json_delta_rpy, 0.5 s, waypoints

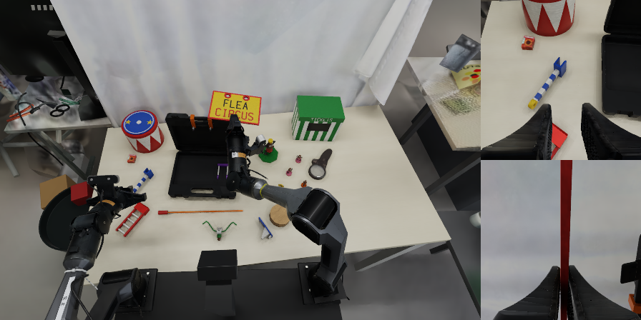R 451 -40 325, 99 3 15, 15 8 -99, 5. L 259 315 224, 74 4 -67, 5 -100 0, 25. Camera -112 -33 950, 54 -3 -84, -5 -100 0

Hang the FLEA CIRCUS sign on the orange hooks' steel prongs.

{"right": {"position": {"x": -94.8, "y": 130.1, "z": -60.1}, "rotation": {"roll": -2.7, "pitch": 15.8, "yaw": 3.8}, "grip": 0.00}, "left": {"position": {"x": -0.1, "y": 0.0, "z": -0.2}}}
